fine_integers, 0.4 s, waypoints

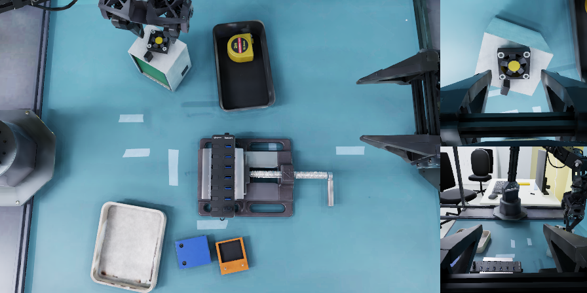R 2 -181 322, 0 100 3, 100 0 3, 70. L 213 142 147, 1 -1 -100, -22 -97 1, 56. Camera -152 4 806, 22 3 -98, 0 -100 -3
195,-18079,32190,-11791,-12075,-12441,6960,21273,14219,14709,31119,-3531,122,5595

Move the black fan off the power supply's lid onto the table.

192,-18064,32195,-11794,-12062,-12432,6960,21259,14492,12018,31268,-3513,-66,5576
